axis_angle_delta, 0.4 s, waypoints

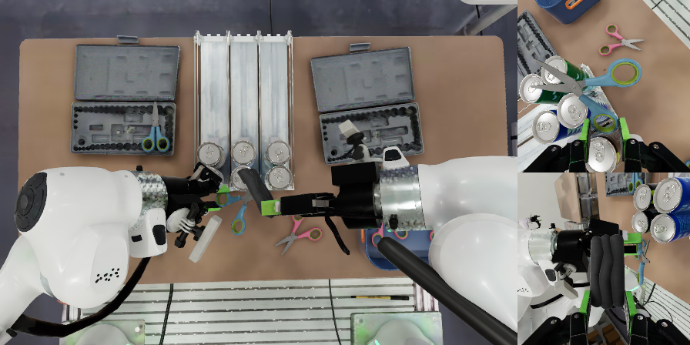R 408 -40 291, -7 87 -49, -8 -49 -87, 43. L 425 64 163, -1 -56 -83, -83 47 -31, 34. Camera 442 1 856, 5 -3 -100, -1 -100 3

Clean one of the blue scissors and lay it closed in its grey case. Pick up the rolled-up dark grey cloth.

right position: -0.2 0.0 -0.4; rotation: -0.54 0.84 -0.01 0.4; gripper: 0.2
left position: -0.1 0.0 0.2; rotation: -0.72 0.43 -0.55 0.3; gripper: 0.0
